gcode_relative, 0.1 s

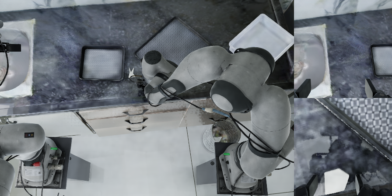R 340 -40 11, -2 0 -100, -7 -100 0, 65. L 349 518 406, 49 -1 -87, -2 -100 0, 89. Camera -148 -22 1326, 32 0 -95, 3 -100 1

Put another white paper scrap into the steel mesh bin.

T1 G91 G1 X0.0 Y0.0 Z0.0 A0.0 B0.0 C0.0 S65.2
T2 G91 G1 X0.0 Y0.0 Z0.0 A0.0 B0.0 C0.0 S88.8
